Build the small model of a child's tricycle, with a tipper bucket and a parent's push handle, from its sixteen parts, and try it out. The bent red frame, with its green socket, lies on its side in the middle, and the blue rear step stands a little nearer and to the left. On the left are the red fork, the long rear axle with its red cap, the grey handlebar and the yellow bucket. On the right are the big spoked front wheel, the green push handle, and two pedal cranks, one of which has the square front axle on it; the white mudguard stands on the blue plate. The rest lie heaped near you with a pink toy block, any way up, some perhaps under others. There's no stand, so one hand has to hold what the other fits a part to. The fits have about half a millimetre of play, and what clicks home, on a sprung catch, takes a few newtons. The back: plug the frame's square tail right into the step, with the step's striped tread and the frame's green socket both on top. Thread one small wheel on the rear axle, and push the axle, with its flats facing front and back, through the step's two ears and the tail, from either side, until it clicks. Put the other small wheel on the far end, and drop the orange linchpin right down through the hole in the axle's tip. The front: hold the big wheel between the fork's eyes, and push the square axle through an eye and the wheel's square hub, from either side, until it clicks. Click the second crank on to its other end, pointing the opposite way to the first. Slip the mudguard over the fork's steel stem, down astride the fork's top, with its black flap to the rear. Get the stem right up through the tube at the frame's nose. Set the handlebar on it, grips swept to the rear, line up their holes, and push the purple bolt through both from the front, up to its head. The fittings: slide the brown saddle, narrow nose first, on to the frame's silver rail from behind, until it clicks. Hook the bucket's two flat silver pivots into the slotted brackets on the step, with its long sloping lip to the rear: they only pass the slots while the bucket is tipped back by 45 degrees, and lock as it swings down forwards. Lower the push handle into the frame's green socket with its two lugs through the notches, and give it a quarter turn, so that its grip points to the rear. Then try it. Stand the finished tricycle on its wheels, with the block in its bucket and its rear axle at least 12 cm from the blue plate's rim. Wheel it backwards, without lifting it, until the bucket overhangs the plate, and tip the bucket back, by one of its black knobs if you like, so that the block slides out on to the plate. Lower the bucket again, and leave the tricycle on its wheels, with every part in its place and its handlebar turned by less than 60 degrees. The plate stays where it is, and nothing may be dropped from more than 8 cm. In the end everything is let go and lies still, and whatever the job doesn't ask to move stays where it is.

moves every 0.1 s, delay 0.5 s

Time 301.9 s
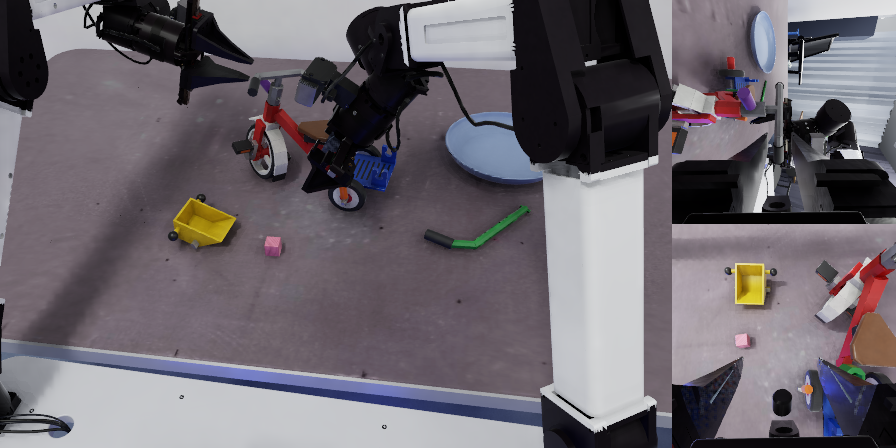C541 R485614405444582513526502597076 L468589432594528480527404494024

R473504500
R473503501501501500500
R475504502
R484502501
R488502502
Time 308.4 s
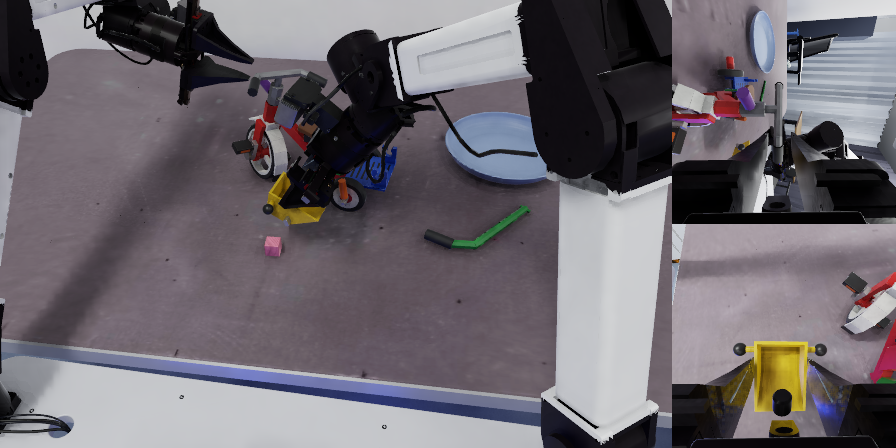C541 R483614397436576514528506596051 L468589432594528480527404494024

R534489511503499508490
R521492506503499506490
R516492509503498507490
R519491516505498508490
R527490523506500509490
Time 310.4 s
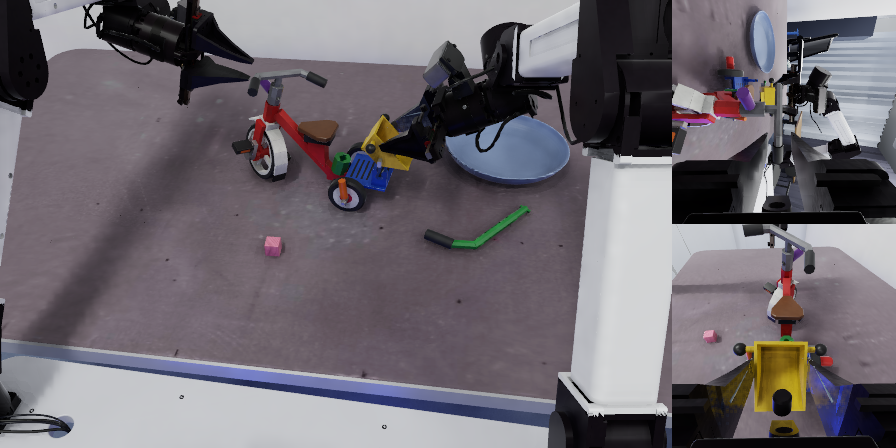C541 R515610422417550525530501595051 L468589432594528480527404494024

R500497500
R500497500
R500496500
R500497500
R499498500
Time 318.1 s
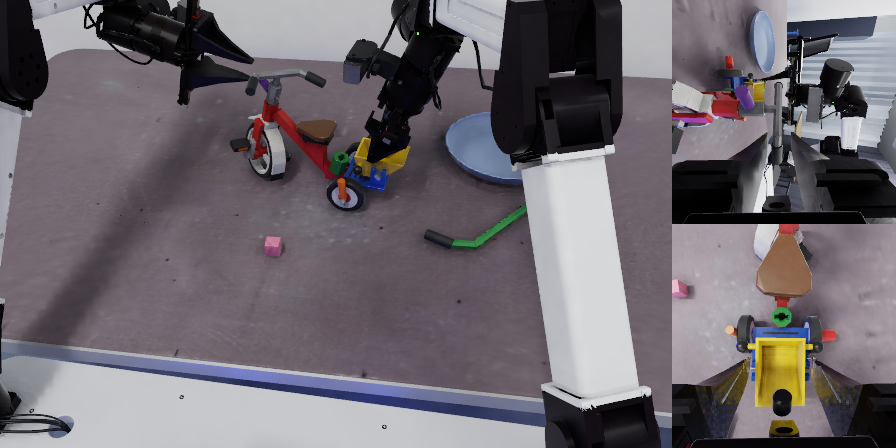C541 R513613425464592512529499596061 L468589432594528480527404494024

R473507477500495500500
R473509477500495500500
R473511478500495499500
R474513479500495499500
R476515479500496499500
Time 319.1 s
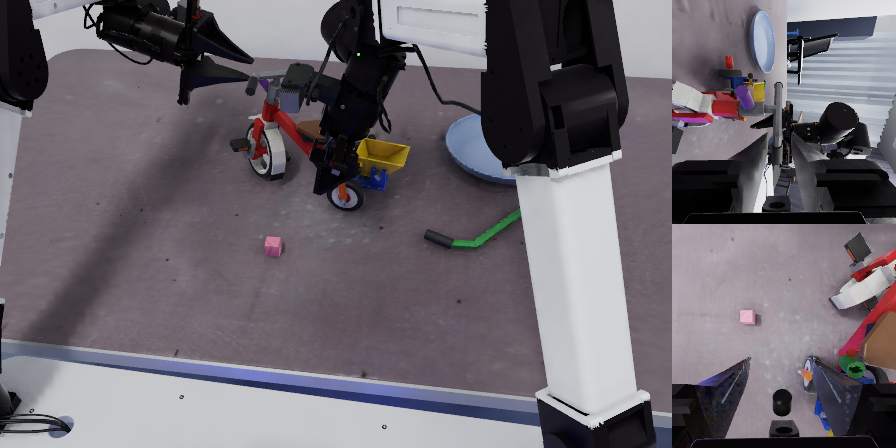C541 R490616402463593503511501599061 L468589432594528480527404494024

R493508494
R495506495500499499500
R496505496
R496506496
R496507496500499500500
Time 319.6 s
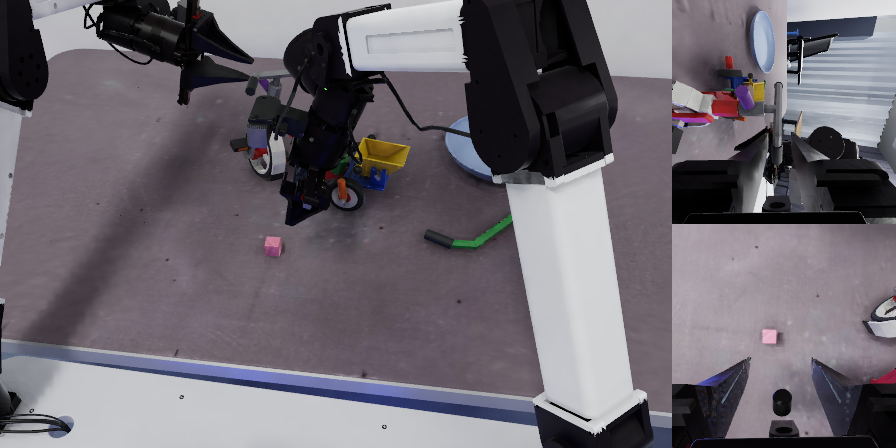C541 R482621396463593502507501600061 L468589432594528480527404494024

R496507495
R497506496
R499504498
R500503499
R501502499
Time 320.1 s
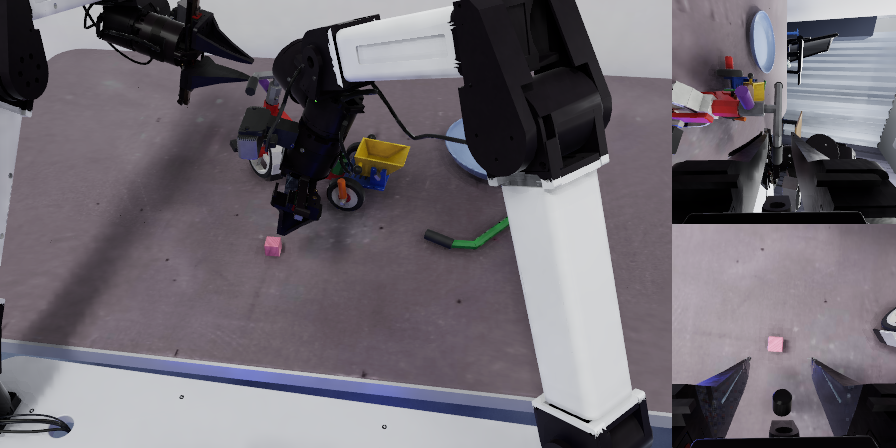C541 R480623394463593502505500600061 L468589432594528480527404494024

R501502499
R501502499
R501502499
R501502499
hold
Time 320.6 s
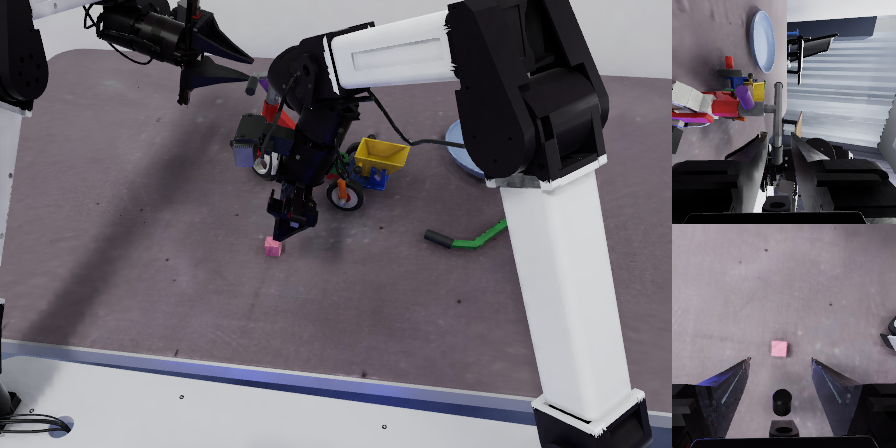C541 R479624393462593502505500600061 L468589432594528480527404494024

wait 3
R497508500498502498482
R494515500496504496482
R493516500495505496491
R495510500497504497500
R496507501
R497506501
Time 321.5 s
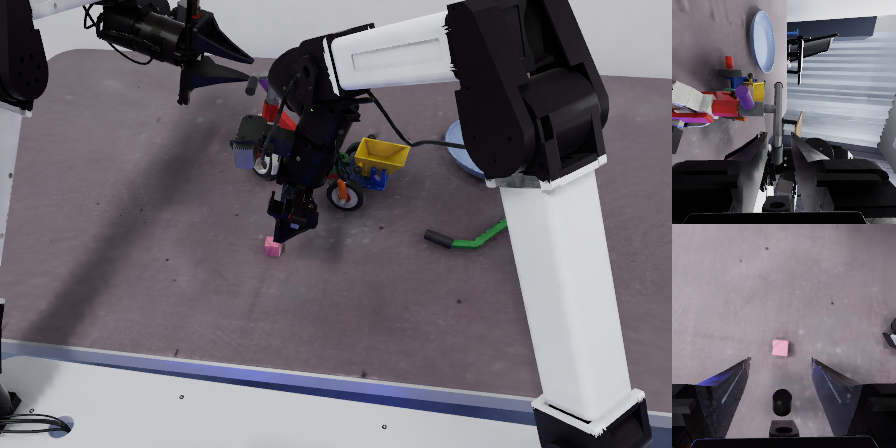C541 R478627393464593500506502600050 L468589432594528480527404494024

R497506501
R496506501
R497507500
R497507500
R498505500
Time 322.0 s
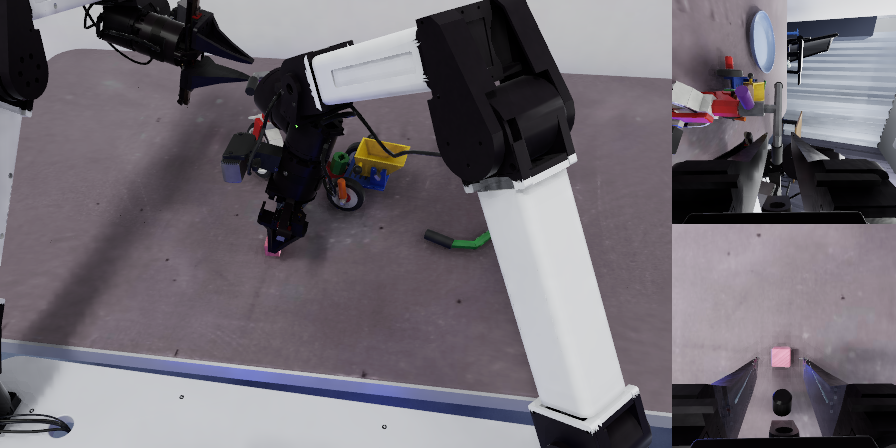C541 R476632393467595498510505599045 L468589432594528480527404494024

R499502500
hold
hold
hold
R500500500500500500463
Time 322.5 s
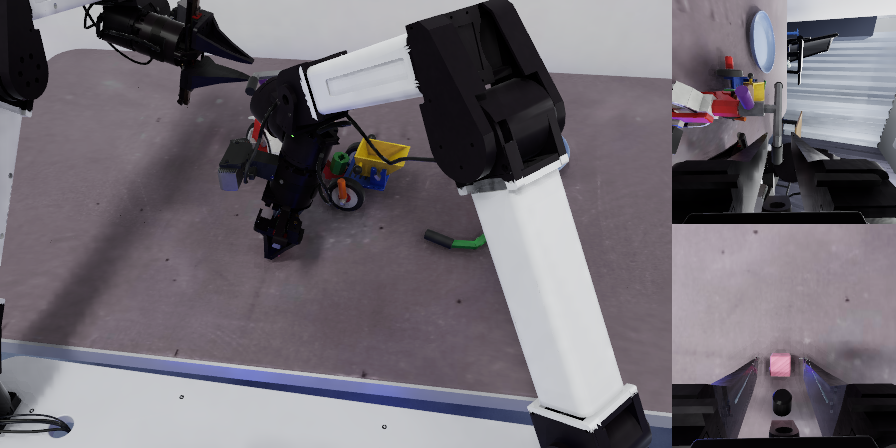C541 R475635393467595499510505599045 L468589432594528480527404494024

R500500500500500500463
R500500500500500500478
R500500500500500501490
R500500500500500500490
R499500500500500500490
hold
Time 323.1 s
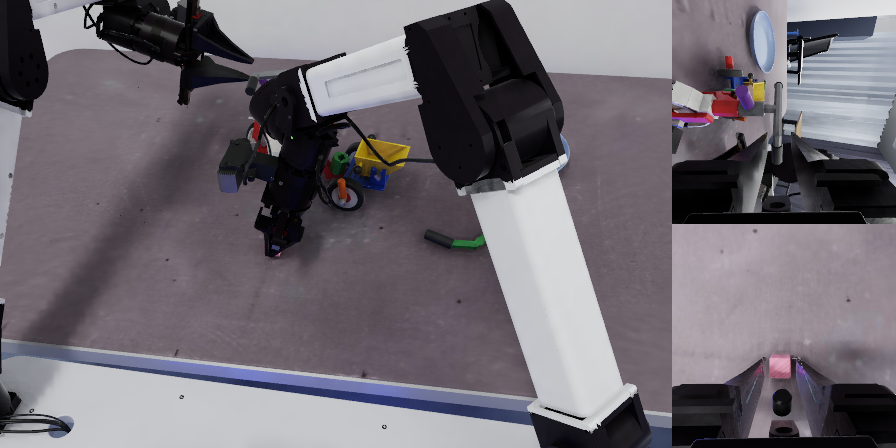C541 R475635393467595499510505599019 L468589432594528480527404494024

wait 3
R501484501
R503467502
R515456511501502501490
R527454520501503501490
R537460527501504501490
R539465528501504501490
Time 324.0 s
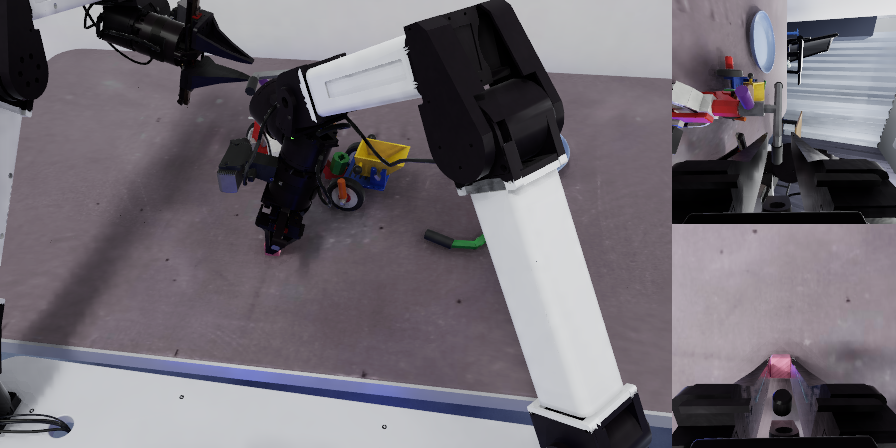C541 R475634393468595498511505599019 L468589432594528480527404494024

R534474524501503501490
R529483521500503501490
R527489519499502501490
R516493511
R517496512500501502490
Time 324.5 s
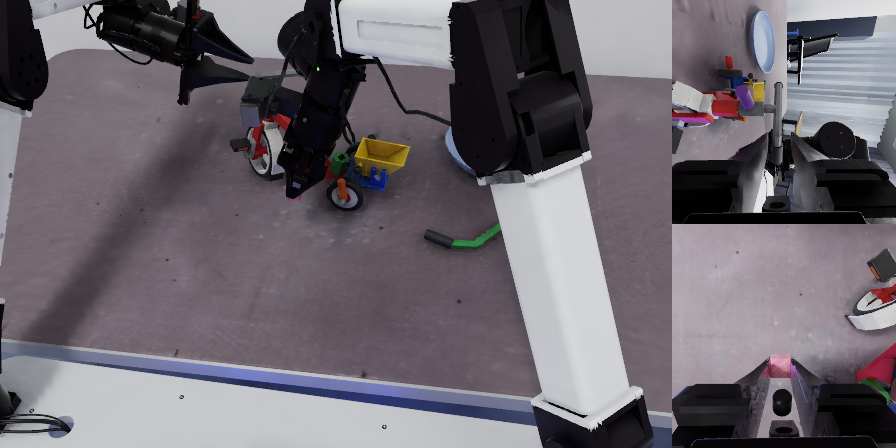C541 R486614404466594504518502598019 L468589432594528480527404494024

R520498516501502502490
R523498519501502502490
R520499516501502501490
R513503511
R509505508500500501490
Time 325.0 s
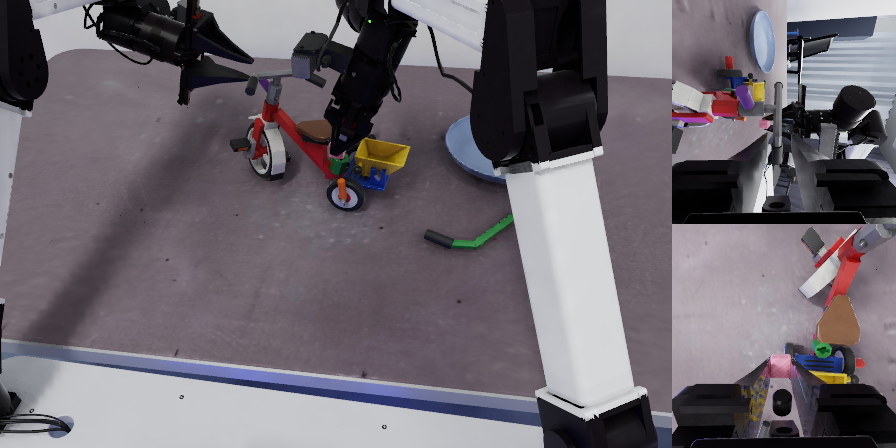C541 R498608414466594507523501597019 L468589432594528480527404494024

R507506507
R507504507501500502490
R506503506
R504503505
R504503504500500501490
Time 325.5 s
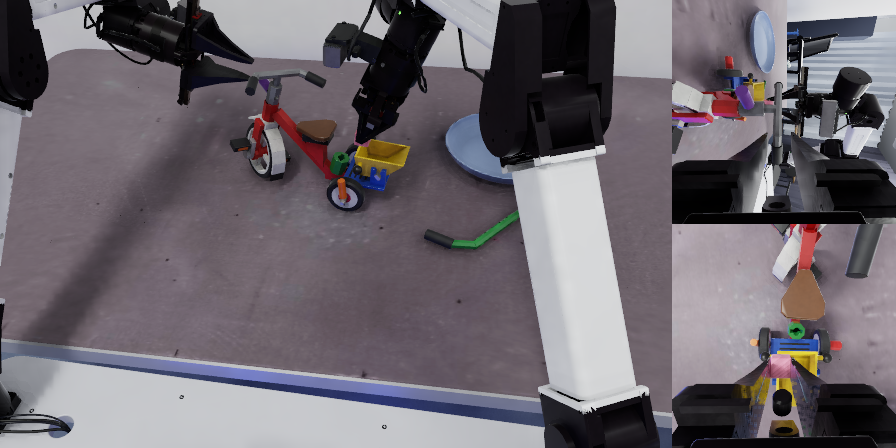C541 R507610421465593509527500596019 L468589432594528480527404494024

R504504504
R505502505501501501490
R503501504
R501500502
hold
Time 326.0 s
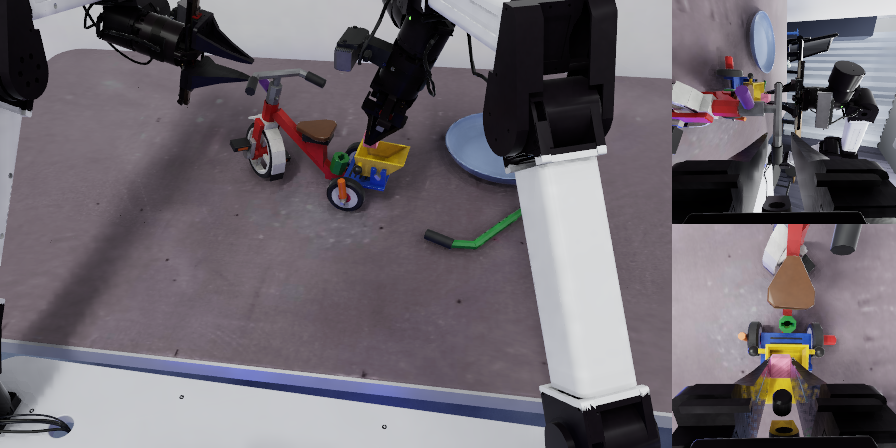C541 R510612423465593510528500596019 L468589432594528480527404494024

hold
hold
R500505500500499502490
R500510501
R500510501501499502490
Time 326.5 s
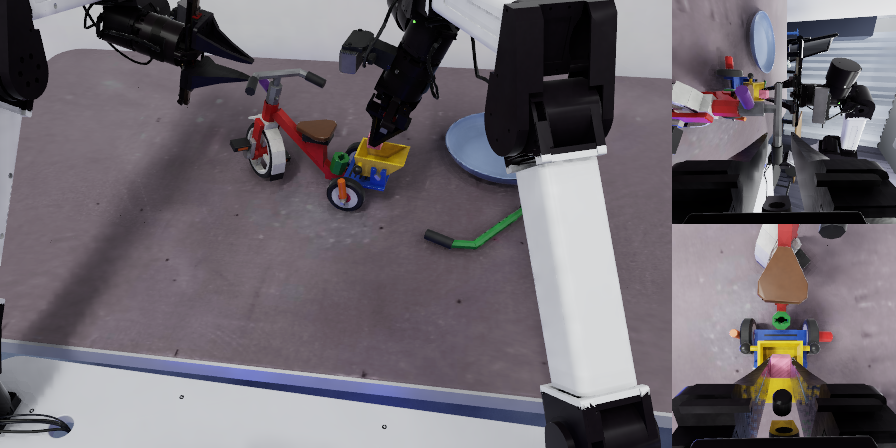C541 R511613425465593511529500596019 L468589432594528480527404494024

R499505501
R499503502
R499503502
R499505501
R500506500
R500506501501499502490
R500503501
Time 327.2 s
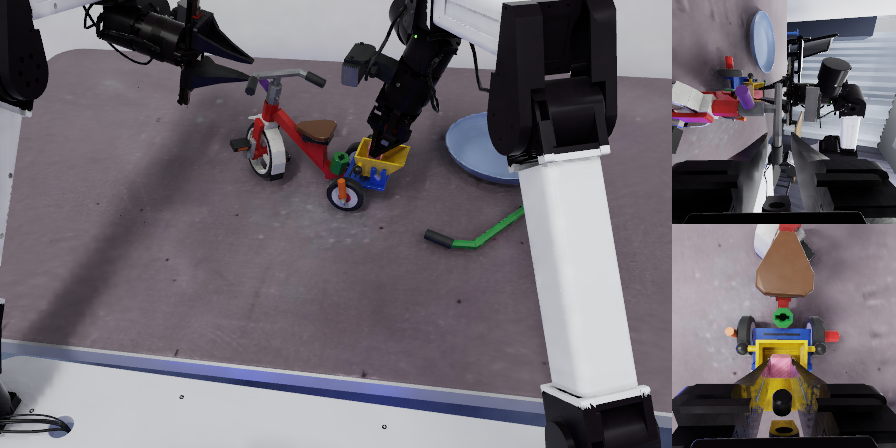C541 R511618425463592511528500596019 L468589432594528480527404494024

hold
R499498500
R499498500
R499498500
hold
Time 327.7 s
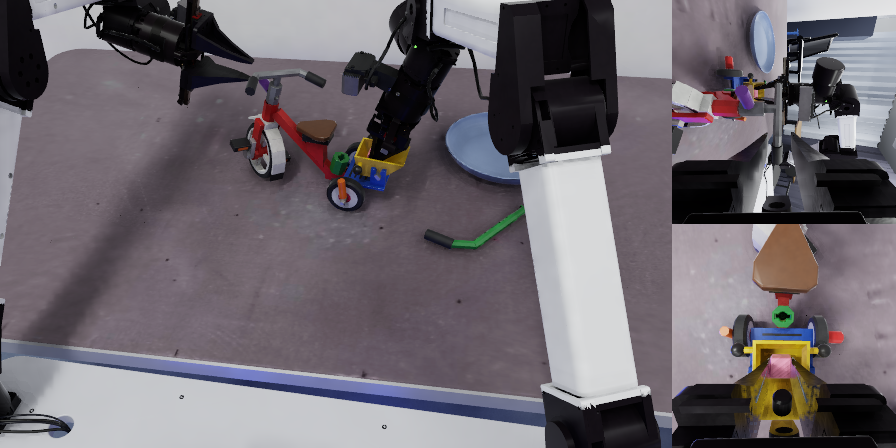C541 R511621425462592511528500596019 L468589432594528480527404494024

hold
hold
hold
hold
R500500500500500500514
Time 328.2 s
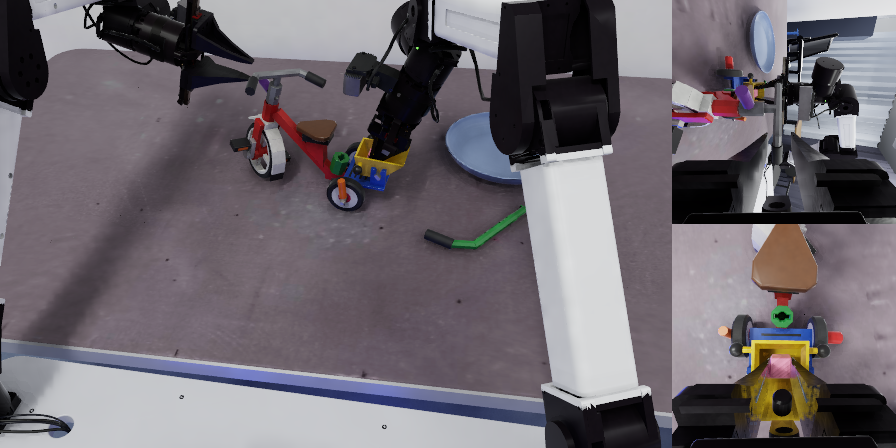C541 R511621425462592511528500596019 L468589432594528480527404494024

R500500500500500500505
hold
hold
hold
hold
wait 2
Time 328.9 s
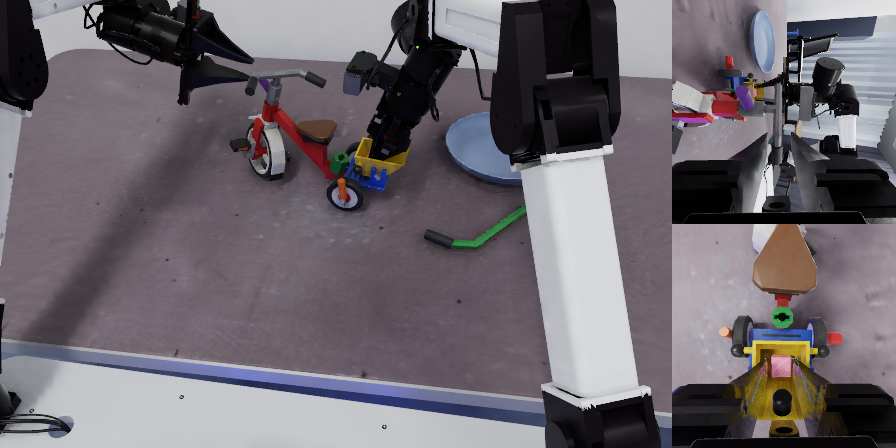C541 R511620425462592511528500596024 L468589432594528480527404494024

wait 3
R504492499
R507484498
R509479497
R509478496
R505487496
R502496496
R499500497
hold
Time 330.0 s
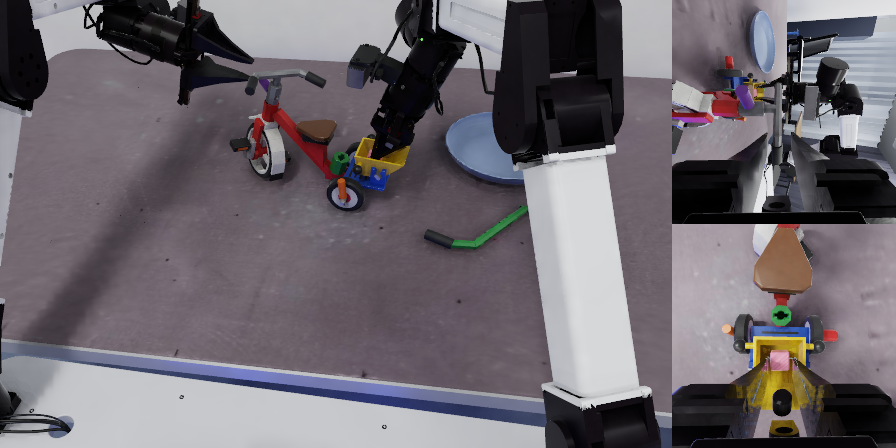C541 R513616425462592512528499596023 L468589432594528480527404494024

hold
hold
hold
R508499492500493496512
R517498484501486492512
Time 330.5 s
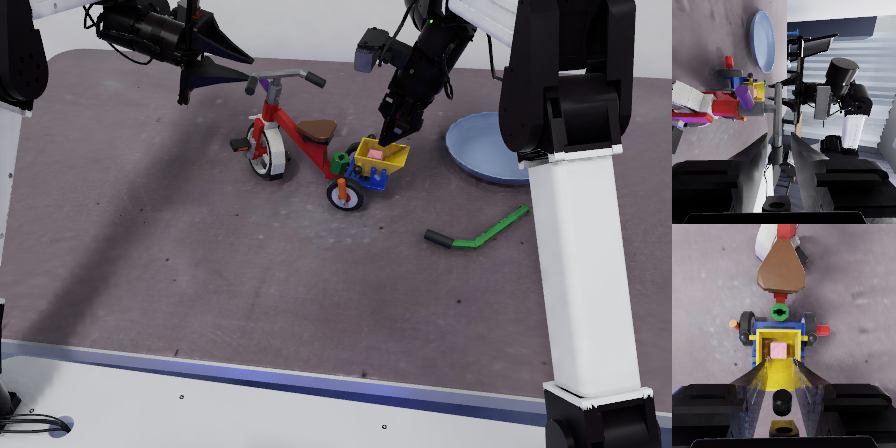C541 R514612424462592512528499596023 L468589432594528480527404494024

R523500481503482489507
R526502482504481488500
R525504484504481488500
R524505484503481488500
R525506483503481487500
R525507483504481487500
R525509484504481488500
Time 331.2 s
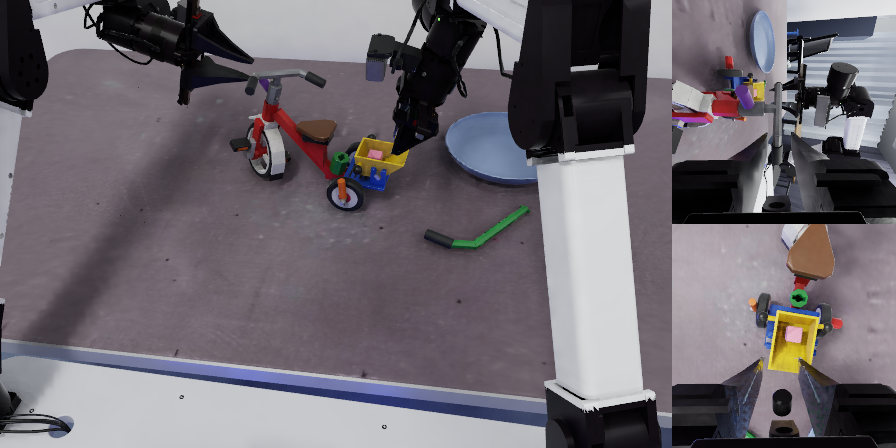C541 R521612417470595506505495600035 L468589432594528480527404494024

R524510486504481488500
R525511486504481488500
R525512486504481488500
R523513487504482489500
R520512489504484490500
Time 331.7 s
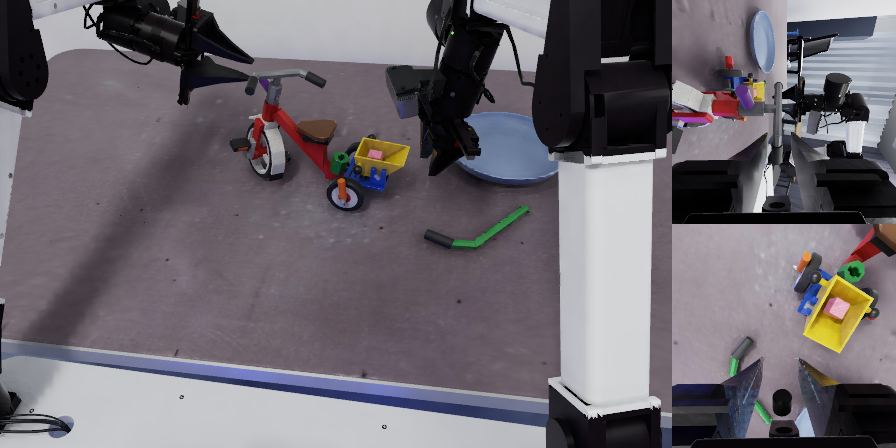C541 R532615408486599504474493596035 L468589432594528480527404494024

R517509492503487491500
R514507495503490493500
R512507496502492494500
R510506496501494495500
R509505496501495496500
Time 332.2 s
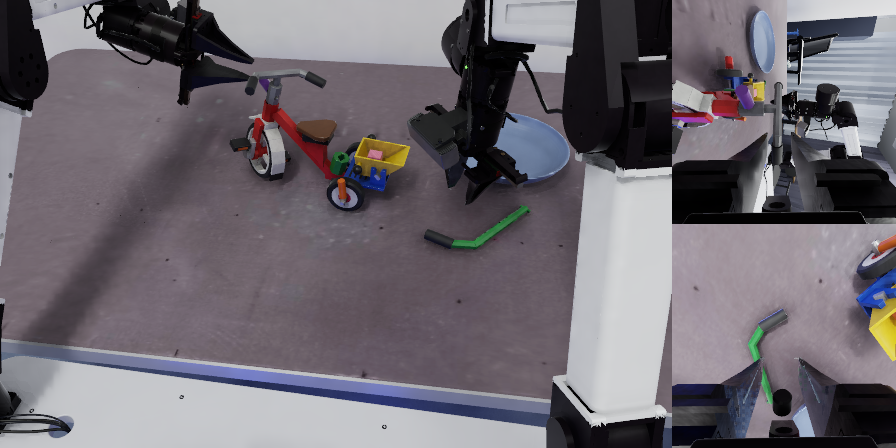C541 R540620400498600506449494586035 L468589432594528480527404494024

R508505497501496496500
R508505497501496496500
R508505497501496496500
R508503498501497496500
R506501499501498497500
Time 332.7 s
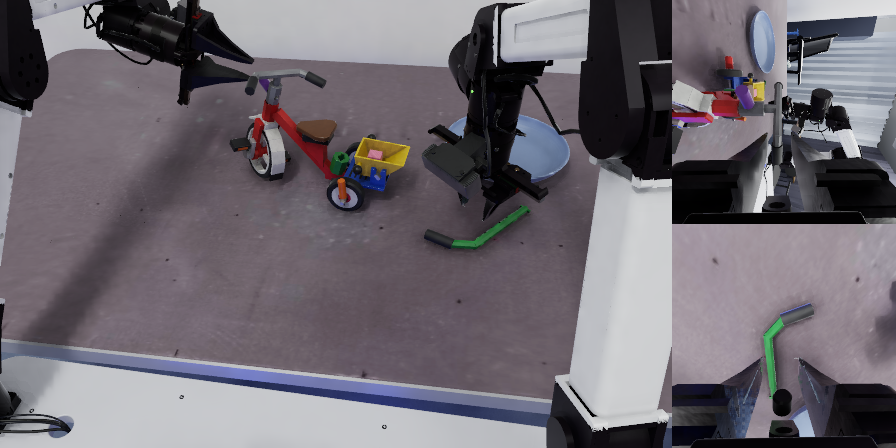C541 R544623398504600508438496578035 L468589432594528480527404494024

R504500500
R503500500
R504500500
R504500499
R503500499
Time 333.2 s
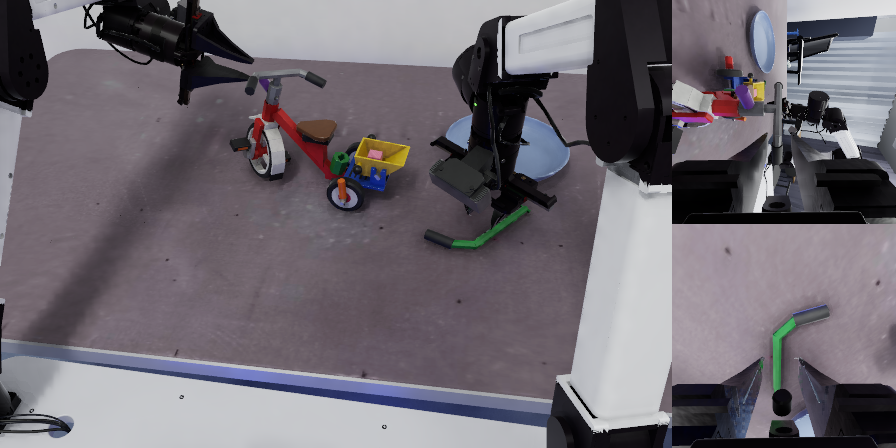C541 R546625396507599510433497575035 L468589432594528480527404494024

hold
hold
hold
R501508500
R501514501
